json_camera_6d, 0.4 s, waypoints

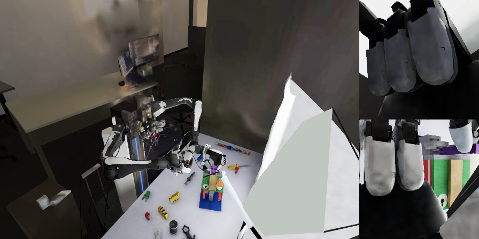R 69 204 1244, 75 -43 49, 3 -72 -69, 95, tips 28 134 76, 31 13 84, 22 77 10, 38 76 -3, 52 74 -17. L 202 286 1235, -20 16 -97, 98 6 -19, 27, tips 33 -94 74, 33 -41 76, 21 -71 12, 36 -70 -1, 51 -70 -13. Camera 1092, 0 -85 -53
{"right": {"position": [0.069, 0.204, 1.244], "rotation": [-0.657, -0.535, 0.531, 0.034, -0.725, -0.688], "gripper": 0.095, "thumb": [0.028, 0.134, 0.076], "index": [0.031, 0.013, 0.084], "middle": [0.022, 0.077, 0.010], "ring": [0.038, 0.076, -0.003], "little": [0.052, 0.074, -0.017]}, "left": {"position": [0.202, 0.286, 1.235], "rotation": [-0.023, 0.986, 0.168, 0.980, 0.056, -0.192], "gripper": 0.027, "thumb": [0.033, -0.094, 0.074], "index": [0.033, -0.041, 0.076], "middle": [0.021, -0.071, 0.012], "ring": [0.036, -0.070, -0.001], "little": [0.051, -0.070, -0.013]}}

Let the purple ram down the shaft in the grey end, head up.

{"right": {"position": [0.069, 0.204, 1.245], "rotation": [-0.657, -0.537, 0.529, 0.038, -0.724, -0.689], "gripper": 0.095, "thumb": [0.028, 0.134, 0.076], "index": [0.031, 0.013, 0.084], "middle": [0.022, 0.077, 0.010], "ring": [0.038, 0.076, -0.003], "little": [0.052, 0.074, -0.017]}, "left": {"position": [0.200, 0.296, 1.241], "rotation": [-0.035, 0.984, 0.175, 0.980, 0.068, -0.188], "gripper": 0.000, "thumb": [0.033, -0.094, 0.074], "index": [0.033, -0.041, 0.076], "middle": [0.021, -0.071, 0.012], "ring": [0.036, -0.070, -0.001], "little": [0.051, -0.070, -0.013]}}
